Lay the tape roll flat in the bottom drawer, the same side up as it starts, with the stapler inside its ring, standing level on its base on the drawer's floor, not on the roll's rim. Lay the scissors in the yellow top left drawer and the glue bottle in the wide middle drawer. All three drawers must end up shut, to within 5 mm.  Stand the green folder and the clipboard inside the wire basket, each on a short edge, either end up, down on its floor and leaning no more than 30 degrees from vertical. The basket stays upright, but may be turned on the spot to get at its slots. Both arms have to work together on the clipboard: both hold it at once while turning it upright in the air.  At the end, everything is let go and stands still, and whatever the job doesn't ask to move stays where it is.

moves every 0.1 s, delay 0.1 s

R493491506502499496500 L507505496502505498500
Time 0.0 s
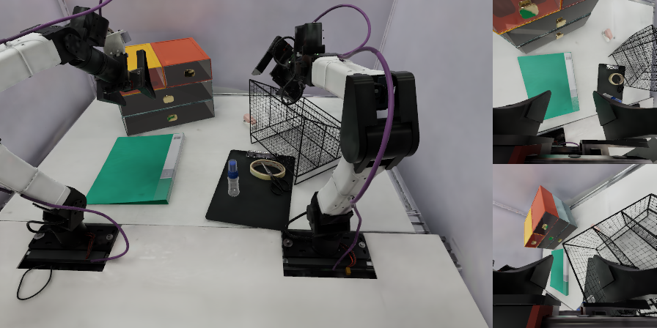C541 R515598457465538586575566502091 L429603441531569565594469488091

R486482513503498491500 L513511492505510497500
R477473521505497486489 L521515489508515495500
R472463527508496482489 L528510489512520493500
R479468522509498484492 L528500495513519492500
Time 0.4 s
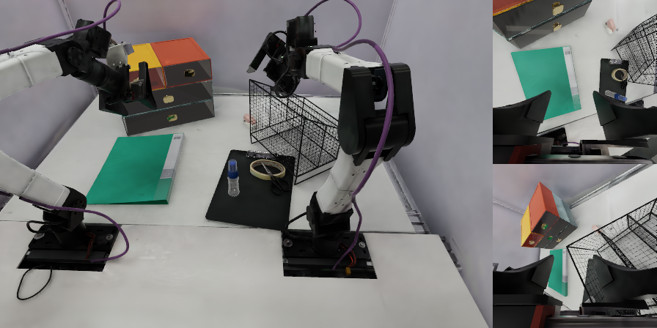C541 R510595461465540585580560504084 L431610437535570562593469483091

R479478522508498482493 L530498496515521491494
R477486524508499480493 L532499495515522491494
R479489522507499483495 L528499495514520492495
R475494523508498483493 L529498494514521492500
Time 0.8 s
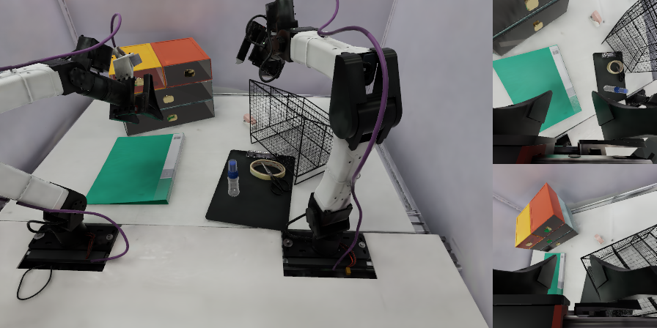C541 R501590468468540586588547511074 L437615433549563560587465466085

R476497523508498482493 L529497495515521491500
R477494523509499484495 L527497495514520492500
R472496525510498483495 L528498493514521491495
R472499526510498483495 L529497493515522491495
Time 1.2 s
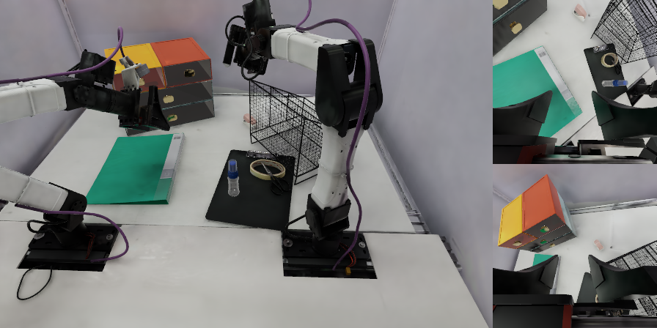C541 R493594473472542586594532515067 L442619430560557556579464451084

R475494526511498485500 L527496493515520491500
R472495528512498485500 L528497491515521491500
R472496528513498485500 L529496491516522490500
R473493528514498487500 L527495492515521491500
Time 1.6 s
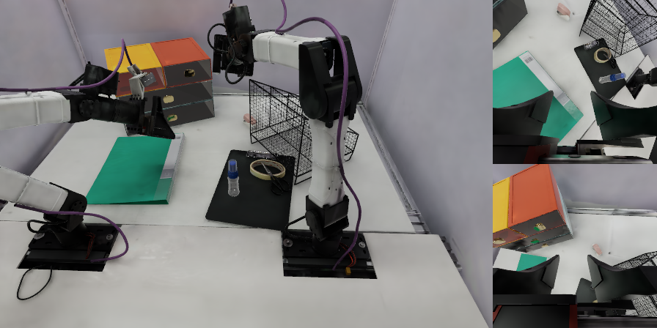C541 R485600479475544587597515520063 L447623427572549550569464437080

R471496528514497486500 L529499490515523490500
R471498529514498485500 L531501488516525490500
R467500523513497490500 L533505485517527489494
R463504515512496496500 L534505483518529489494
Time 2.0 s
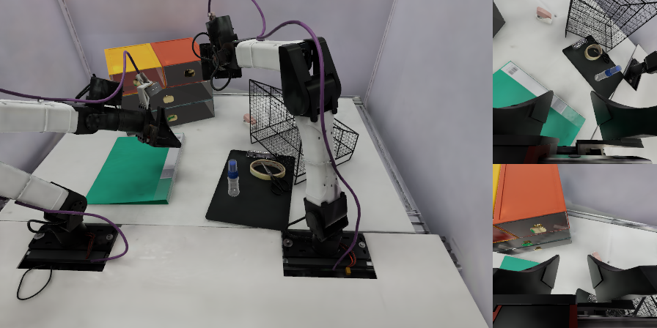C541 R476606486478541588597499524063 L453628424582541540554465424080

R463508507510496500500 L532500485518527488494
R462509505510496503500 L530496487518525488500
R461516504509496504500 L527494488517523488500
R471515503507497502500 L521491491515518490500
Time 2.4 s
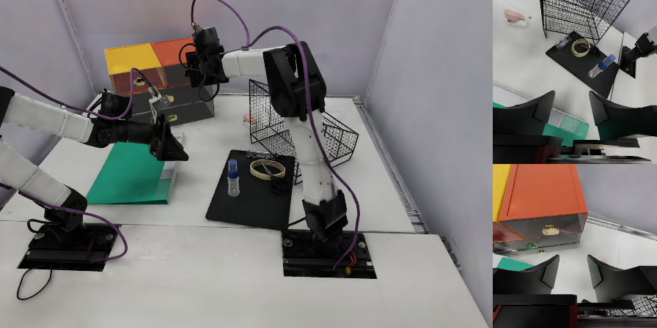C541 R466611487475536590596496529063 L461634419591532525535469411073

R471517503506497502500 L521495488514519490500
R469516502507497503500 L523498485515521490500
R472510503507498504500 L522500485513520491500
R479506501506498503500 L524504483514522491495
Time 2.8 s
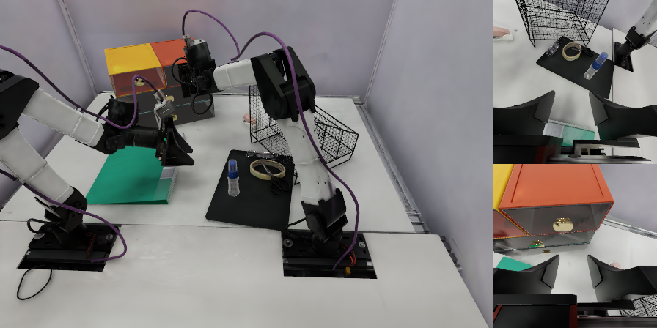C541 R458619488471534590595496532063 L466636417596525513520475405073

R488500501504499502500 L525503482516523489495
R495492502504500502500 L521500485514520490500
R496491503504501502500 L520500485514519490500
R496492503504501501500 L519495487514518490500
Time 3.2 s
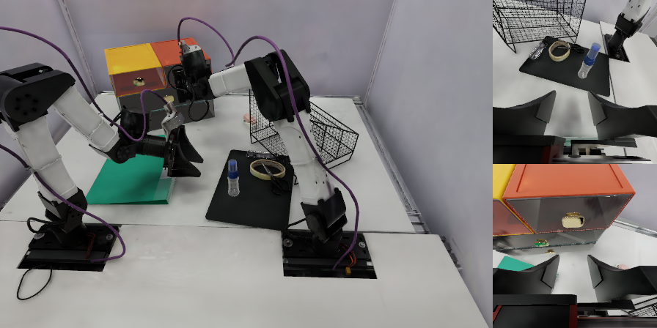C541 R455622487469533589594496534063 L471642413598520499503480402069

R496492503504501501500 L520497487514518490500
R496493502503500501500 L518496489511516491500
R496495501 L517492493511514491500
R496497500 L515490495511513491500
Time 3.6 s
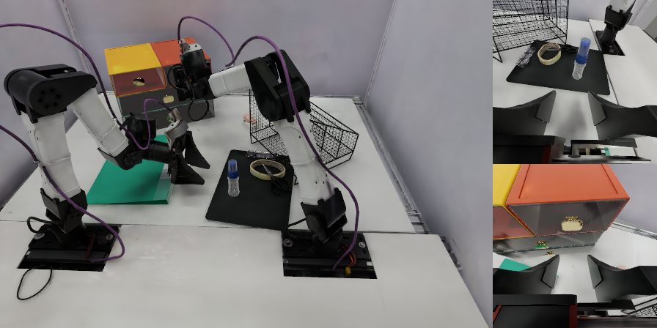C541 R455621488470530591595496532063 L474645409598516488490486402069

R497498500 L514492495510512492500
R498499500 L513494494509511493500
L512496493508511494500
R500497501 L513496493508511494500
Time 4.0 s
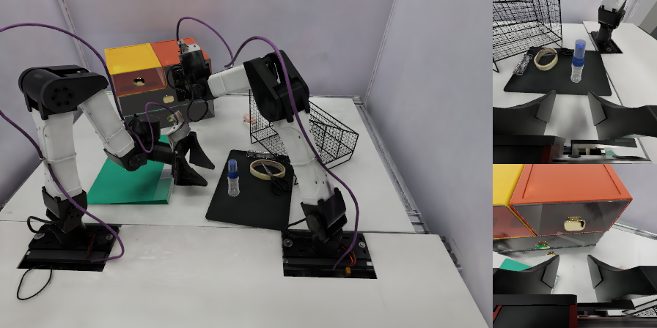C541 R454621487470530590594496533063 L477646408597513482483491402069

R500497501 L511495495507509495500
R500497501 L509494496506507495500
R500497501 L506493497505506496500
R500498500 L506493498505505496500
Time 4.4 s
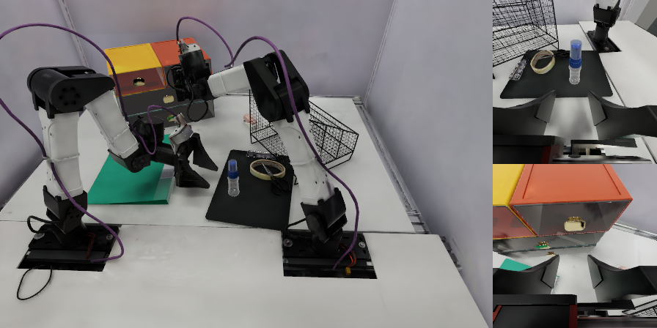C541 R454621488470530591594496533063 L478646407597512478478494403069

L505493498504505497500
L505494498504505497500
L504495498503504497500
L502497498501503498500
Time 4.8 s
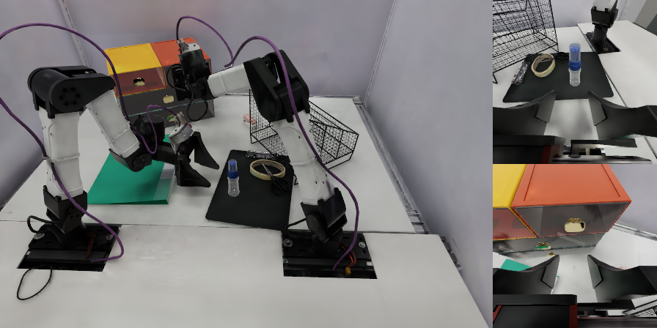C541 R454620488469529591594496533063 L479645407596511476476498403069

L501499498
hold
hold
hold
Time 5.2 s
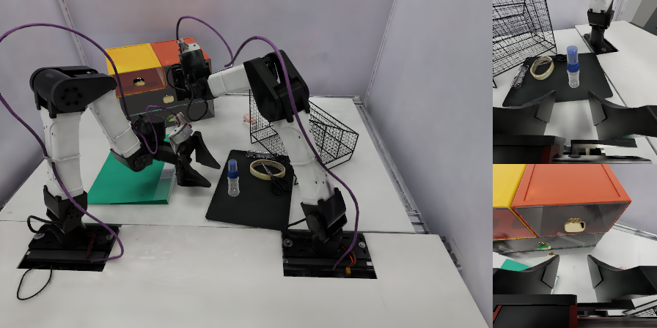C541 R454620488469529591594496533063 L480644406596509473473499404069

hold
hold
L511502497
L523503493
L530504491
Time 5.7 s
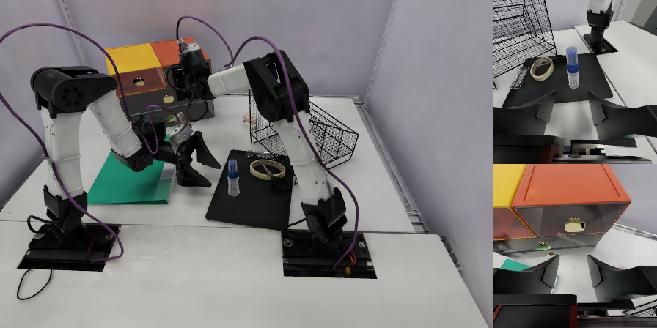C541 R454620488469529591594496533063 L481644405596509472472500404069

L530504494499497502500
L524503501499494501500
L520502504499493501500
L517503505498494501500
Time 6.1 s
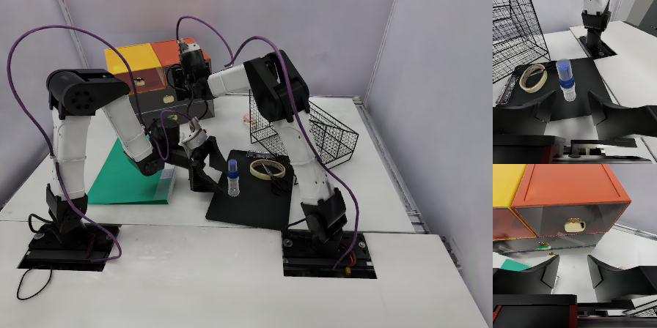C541 R454620488469529591594496533063 L490645401595509469469500405069

L516503504499494501500
L512501505499495501500
L507500506499495501500
L503500507499495501460
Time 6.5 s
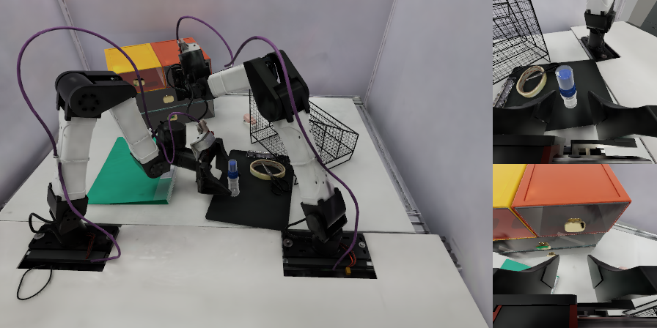C541 R454620488469529591594496533063 L494646400595510470470499405069

L501501507499496501460
L501501506499496501460
L500501505499496501470
L500501505499497501472
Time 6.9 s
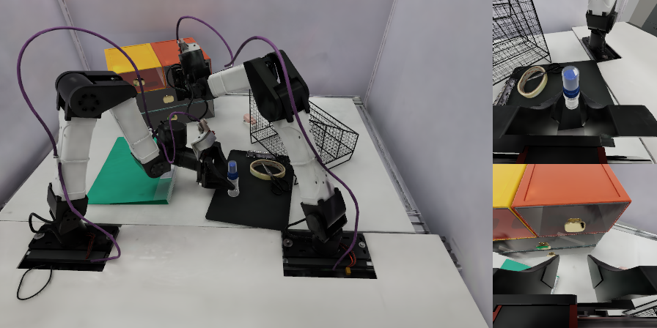C541 R454620488469529591594496533063 L495646400595510471471499404029

L500501504500497501472
L500501503500498500472
L499487503
L498473502500498501490
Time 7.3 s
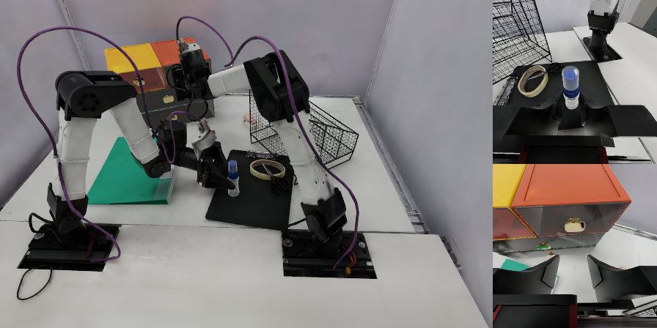C541 R454620488469529591594496533063 L495646401596510472472498404029

L488463502498493502490
L479454502496490503490
L477465501496490503490
L470481500491487507490
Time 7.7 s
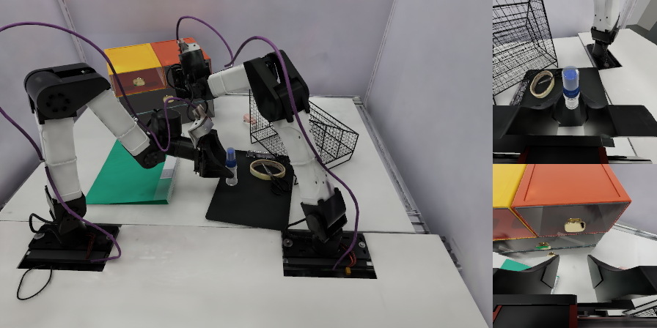C541 R454620488469529591594496533063 L493634402597510479479499402029

L464494502487483511490
L457496502485480512490
L456489503486479511490
L457488505486478511490
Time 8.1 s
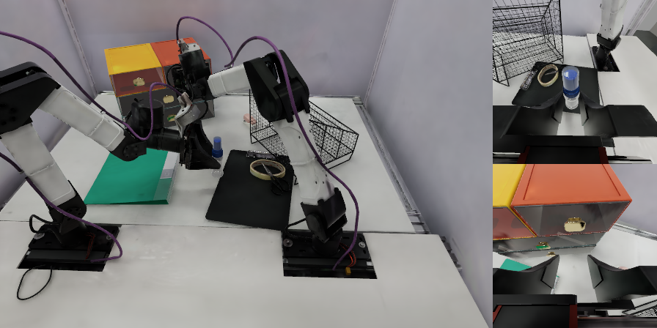C541 R454620488470530591594496533063 L484627403599515494496491401029

L456494505484478512490
L453500506483478513490
L451503507482478514490
L452502509482478513490
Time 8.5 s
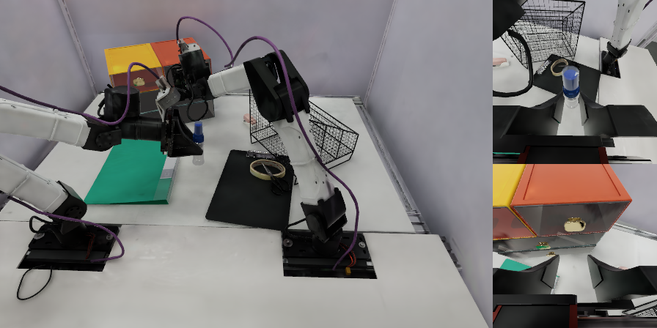C541 R454620488470530591594496533063 L472619406597521515519483403029

L454497510482479512490
L467495508486485509490
R491503498501499501500 L467493509487486508490
R483507496502498501500 L466493510488487507490
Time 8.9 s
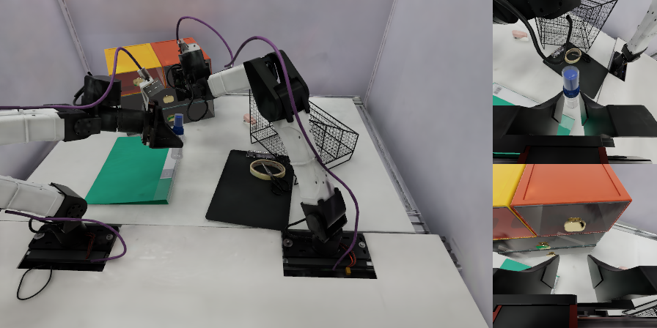C541 R454620488470530591594496533063 L460617411589533531541473413029

R480508495502498501500 L468492510489488506490
R469513493502496502500 L467486512491488505490
R462521492503495502500 L468485512490489505490
R462524495502496502500 L469486512491490504490
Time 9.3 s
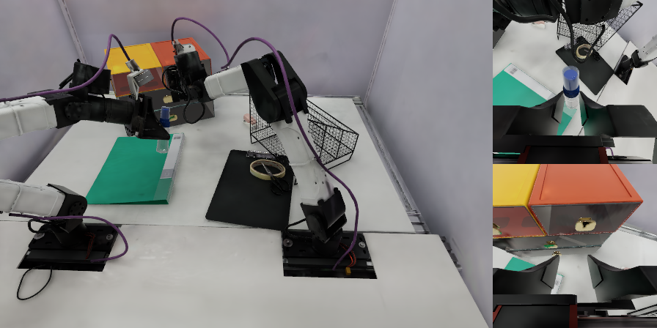C541 R449621485466528590593497536063 L450614416581543541556468424029

R463520496503496503500 L468486513491490504490
R465512498504497504500 L468487512491491505490
R469501501506498506500 L471489510491493505490
R477494504506500506500 L472487511491493504490
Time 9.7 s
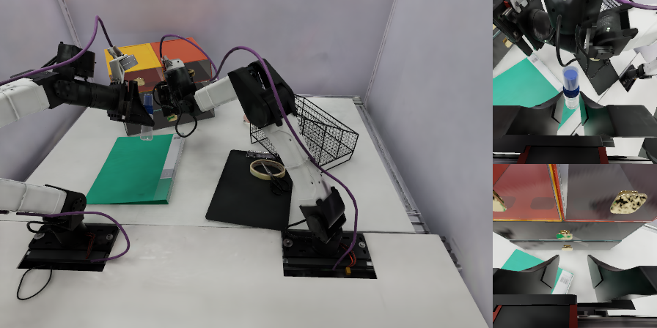C541 R440630481461530587591496542063 L439609424570550551570465438029

R485492506505501505500 L474488509492494504490
R491492507504502504500 L475488508493495503490
R493493508504502504500 L481488505495497502490
R494495507503502503500 L485491503496498502490
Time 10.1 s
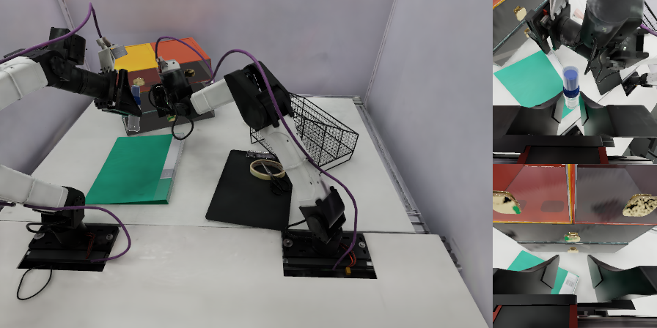C541 R436630480459527587590497543063 L429607429561558553578463450029

R494496507503502503500 L489492502497499501490
R495498505502501502500 L489492502498499501490
R497499503 L490492503499499501490
R498499500 L491492503
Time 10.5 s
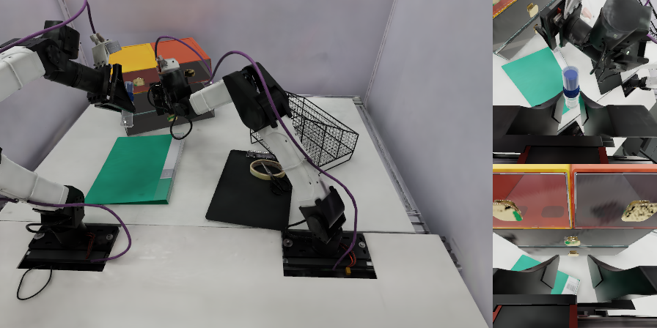C541 R435629482460524588591498542063 L425605431558562553581462456029

R498498500 L493493503500500501490
R498498499 L493493503
L493492503500500501490
L495493502
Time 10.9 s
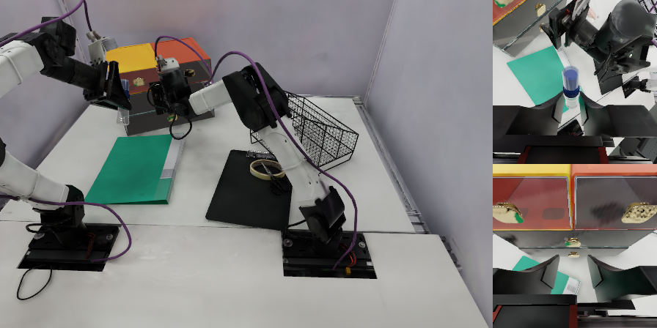C541 R435628482460523589591498541063 L423604432555564553583462460029

L497494501
L499495500
L500495500502503500490
L500495500502503499490
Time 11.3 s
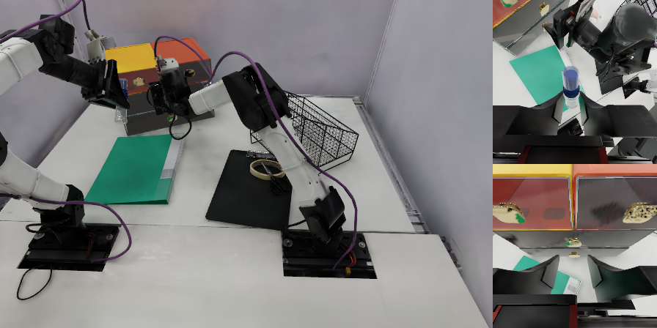C541 R434628482460523589591498542063 L421604433554565553584462461029

L500495500502503499490
L501495500502502499490
L503496499502503499490
L504497499501503498490
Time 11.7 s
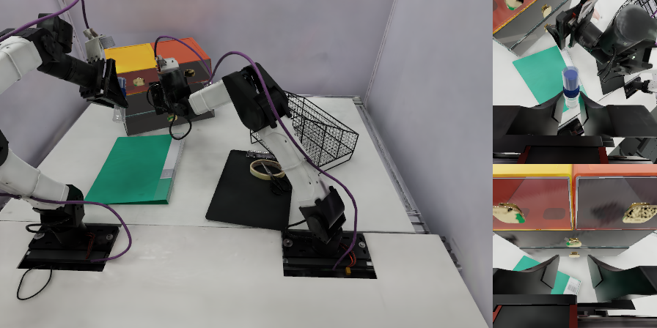C541 R434628482460523589591498542063 L420603433553565554584464461029

L504498499
L503498499
L502499499
hold
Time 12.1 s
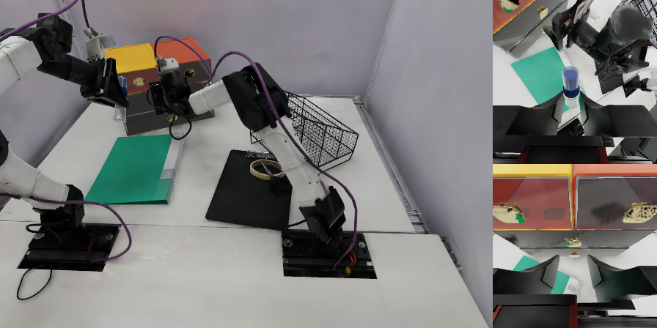C541 R434628482460523589591498542063 L421603433555564553583463458029

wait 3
R498501508
R495500516
R493500519
R495501519
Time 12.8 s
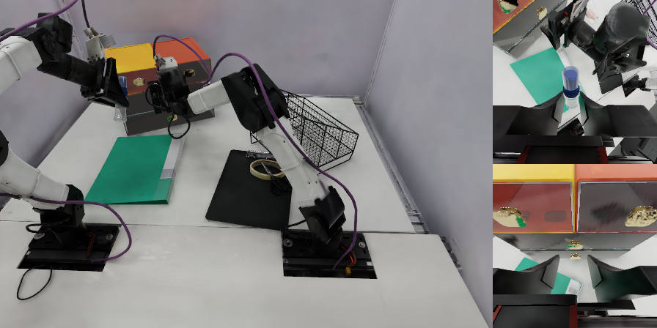C541 R433628484460522589591499542063 L422602433556564553583463458029

R498503516
R499503516
R501502513
R503503508
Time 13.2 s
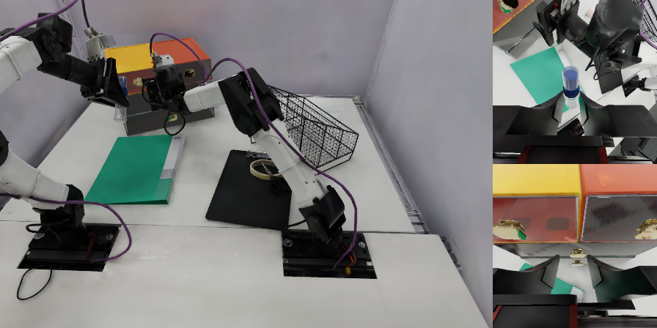C541 R430627488460522589591499541063 L422602433556564553583463458029

R504503505
R503502504
R503501504500500499460
R503501504500500499460
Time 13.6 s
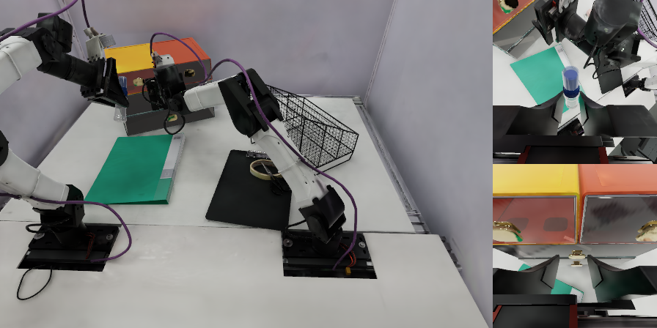C541 R430628488460523589591499541057 L422602433556564553583463458029

R503501504500500499460
R499500501500499500466
R498500501500499500466
R498500500500499500466
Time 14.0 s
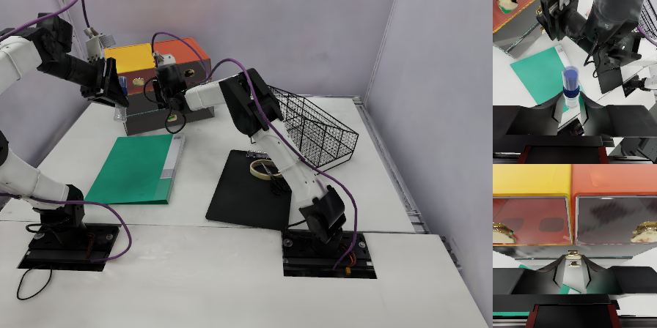C541 R431628490461524589591498540035 L422602433556564553583463458029

R504501486
R509501472
R516502460
R523503452
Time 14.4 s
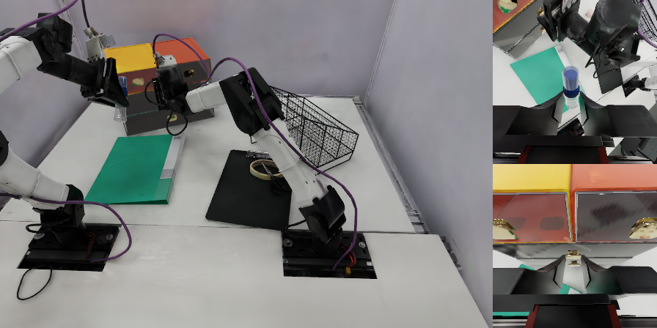C541 R432628487460522589591499541035 L422602433556564553583463458029

R522503456498501498490
R522504455498501498490
R522504454
R522505456498501498490
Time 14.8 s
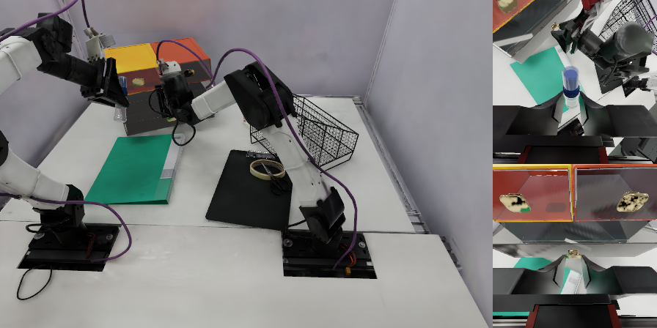C541 R437628475459521589591499542035 L422602433556564553583463458029

R522505456498501498490
R521506459498501498490
R521507460498501498490
R518507466498501498490
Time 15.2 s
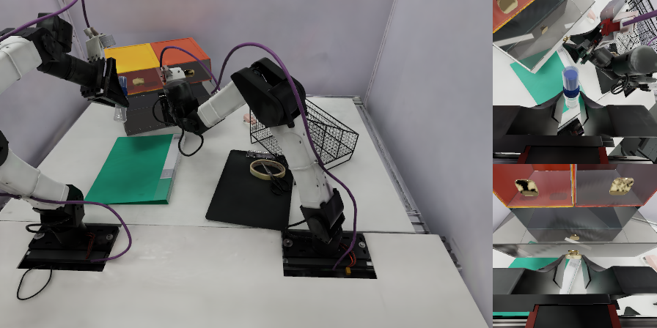C541 R442628464459521589591499542035 L422602433556564553583463458029

R516508471498501498490
R515508474498501498490
R514508475498501498490
R514509477497501498490
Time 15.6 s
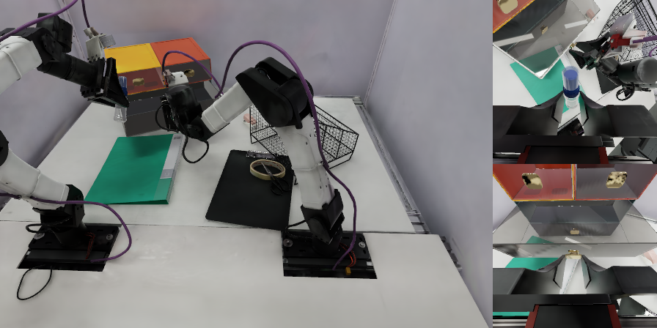C541 R445628458459521589591499542035 L422602433556564553583463458029

R513509479497501498490
R513509480497501498490
R513509479497501498490
R513510479497501498490
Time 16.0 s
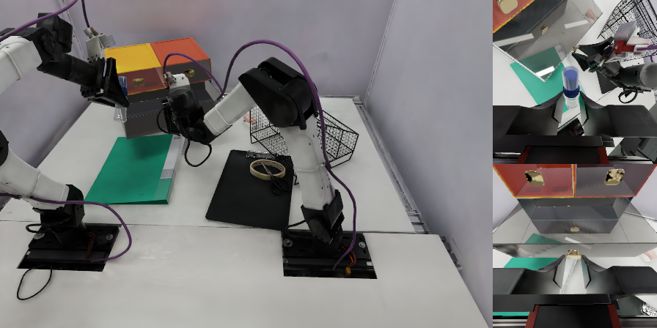C541 R446628455459521589591499542035 L422602433556564553583463458029

R512510482497501498490
R511510485497501498490
R510509487497501497490
R510510487497501497490
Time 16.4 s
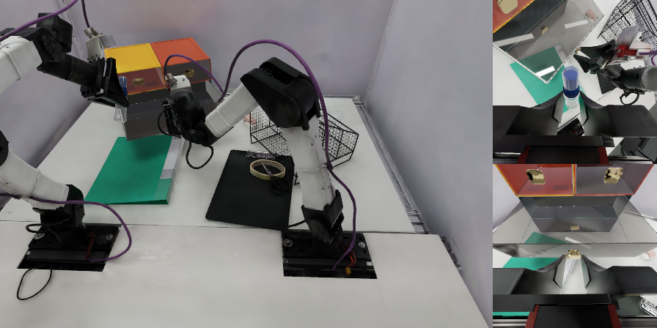C541 R447628454459520589591499542035 L422602433556564553583463458029

R510509487497501497490
R510510488497501497490
R509510489497501497490
R507509494497501498490
R505509497498501498490
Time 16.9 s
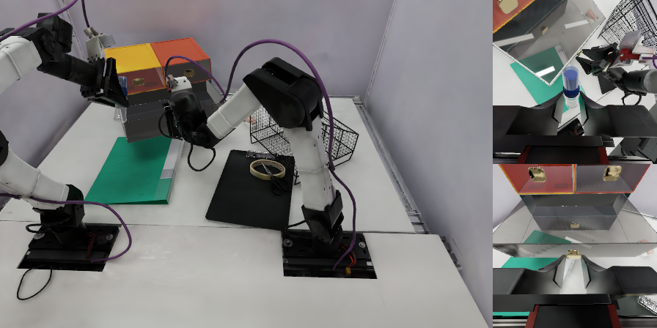C541 R448628451459521589591499542035 L422602433556564553583463458029

R504509499498501498490
R504509499498501498490
R503509500498501498490
R503508500498501498490
R503508500498501498490
R503508500498501498490
R503508500498501498490
R503508500498501498490
R503508500
R502507500
R502506500
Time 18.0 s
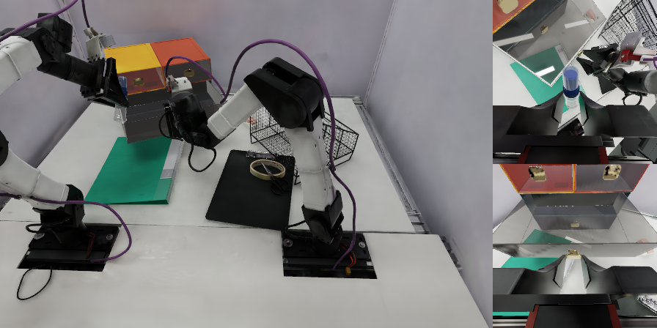C541 R448628450459521589591500542035 L421603433556564553583463458029

R502505500
R502505500
R502504500
R501504501
